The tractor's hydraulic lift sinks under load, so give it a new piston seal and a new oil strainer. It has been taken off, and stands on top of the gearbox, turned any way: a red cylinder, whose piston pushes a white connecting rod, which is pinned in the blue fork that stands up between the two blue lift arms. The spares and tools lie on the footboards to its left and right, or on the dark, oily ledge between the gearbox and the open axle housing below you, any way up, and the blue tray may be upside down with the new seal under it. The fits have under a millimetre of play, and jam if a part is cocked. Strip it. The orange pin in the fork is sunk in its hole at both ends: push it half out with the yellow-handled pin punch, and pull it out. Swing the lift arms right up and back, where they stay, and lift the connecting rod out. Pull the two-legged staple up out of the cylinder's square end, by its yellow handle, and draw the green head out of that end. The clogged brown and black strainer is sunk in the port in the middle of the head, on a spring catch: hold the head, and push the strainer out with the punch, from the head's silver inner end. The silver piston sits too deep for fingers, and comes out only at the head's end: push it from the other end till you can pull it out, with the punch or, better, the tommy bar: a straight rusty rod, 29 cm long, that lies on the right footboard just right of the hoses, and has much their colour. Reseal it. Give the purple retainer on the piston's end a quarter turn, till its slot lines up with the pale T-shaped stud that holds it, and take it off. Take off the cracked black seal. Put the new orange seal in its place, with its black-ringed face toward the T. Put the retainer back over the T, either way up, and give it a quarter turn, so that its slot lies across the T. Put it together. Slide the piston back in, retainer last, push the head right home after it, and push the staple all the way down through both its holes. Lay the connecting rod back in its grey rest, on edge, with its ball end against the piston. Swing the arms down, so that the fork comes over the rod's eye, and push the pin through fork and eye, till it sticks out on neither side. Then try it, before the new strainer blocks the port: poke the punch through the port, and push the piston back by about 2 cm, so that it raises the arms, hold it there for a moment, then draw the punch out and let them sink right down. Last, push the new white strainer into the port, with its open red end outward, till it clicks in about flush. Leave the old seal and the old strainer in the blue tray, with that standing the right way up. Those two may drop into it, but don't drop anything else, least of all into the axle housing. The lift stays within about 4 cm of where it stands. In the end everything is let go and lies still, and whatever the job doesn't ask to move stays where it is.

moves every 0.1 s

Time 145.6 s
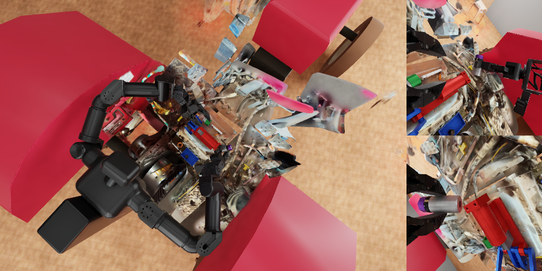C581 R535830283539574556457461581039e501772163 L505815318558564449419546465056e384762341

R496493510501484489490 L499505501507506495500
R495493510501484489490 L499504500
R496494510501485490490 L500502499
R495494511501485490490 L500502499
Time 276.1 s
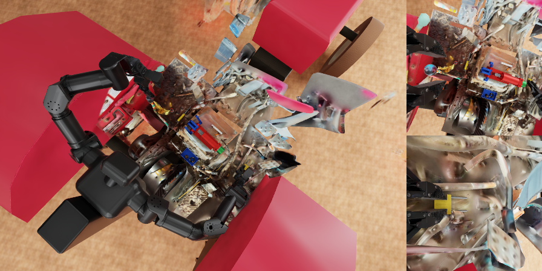C581 R578894253538581545575501434020e503794174 L436777354522597487458497409052e350717325

R500500500500500500490
R500500500500500500490
R500500500500500500490
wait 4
R500486500
R500472500
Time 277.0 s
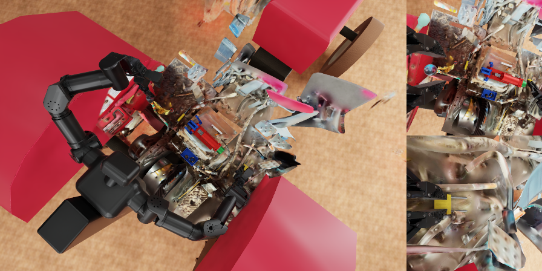C581 R577892252537582544575501434020e503793174 L436777354522597487458497409052e350717325

R504466503497493500490
R506469506493487501490
R506469509491486501490
R503469512491486501490
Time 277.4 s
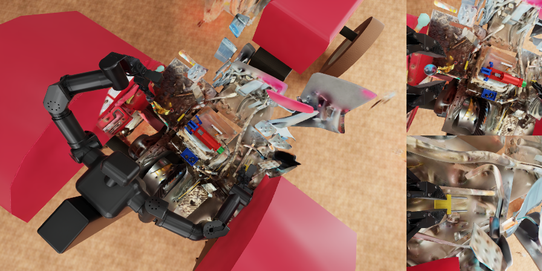C581 R578882252527588539586496449020e505788176 L436777354522597487458497409052e350717325

R499469514491485500490
R497469514490485499490
R494470517490486499490
R492470518490486499490
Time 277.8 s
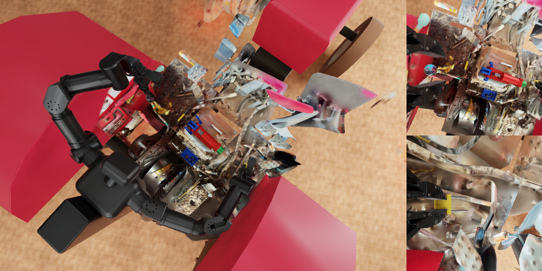C581 R576871255520594529595489469020e508784183 L436777354522597487458497409052e350717325

R491470518489485498490
R490470518489486497490
R487470520489486497490
R486470519488486497490
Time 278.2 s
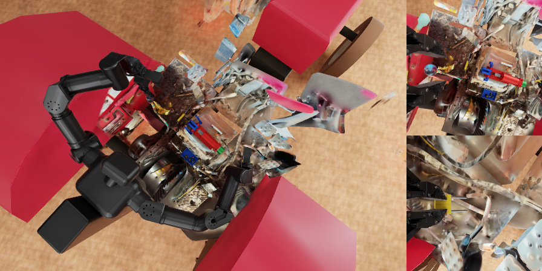C581 R572862260518597517598483488020e510780190 L436777354522597487458497409052e350717325

R484469520487487496490e504488524
R484469521487487495490e503487525
R480471522487487495490
R481470519486488495490
